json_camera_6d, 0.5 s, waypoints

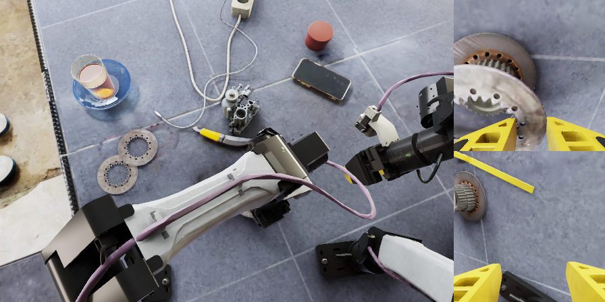R 265 40 599, -46 33 83, 82 -20 54, 49. L 73 120 616, 5 45 89, 47 77 -42, 22. Camera 694, 0 -30 -95
{"right": {"position": [0.265, 0.040, 0.599], "rotation": [-0.337, -0.925, 0.176, 0.820, -0.197, 0.537], "gripper": 0.049}, "left": {"position": [0.073, 0.120, 0.616], "rotation": [0.879, -0.444, 0.175, 0.475, 0.773, -0.420], "gripper": 0.022}}

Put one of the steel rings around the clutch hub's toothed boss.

{"right": {"position": [0.265, 0.040, 0.599], "rotation": [-0.338, -0.925, 0.175, 0.820, -0.198, 0.536], "gripper": 0.049}, "left": {"position": [0.084, 0.121, 0.623], "rotation": [0.874, -0.464, 0.141, 0.477, 0.771, -0.421], "gripper": 0.017}}
